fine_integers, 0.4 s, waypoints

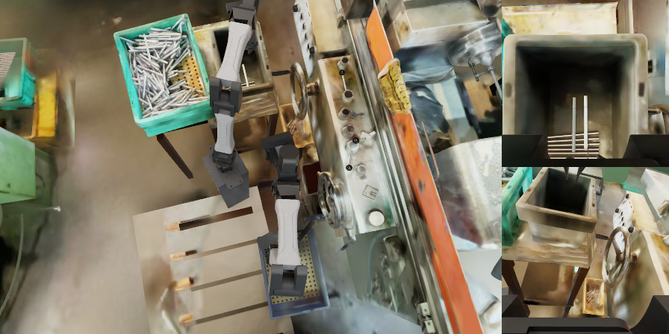R 192 124 191, 34 80 -49, 94 -26 22, 44. L 257 511 190, 10 34 -93, 96 -30 0, 25. Camera -75 -144 1292, 12 22 -97, 88 -48 0
19212,12368,19146,-18000,-15610,-12522,4423,25662,51141,19031,-23281,-17155,-4244,2545

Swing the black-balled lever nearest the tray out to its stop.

36028,18877,16931,-19251,-14740,-15023,4375,25687,51170,18944,-23280,-17154,-4247,2534
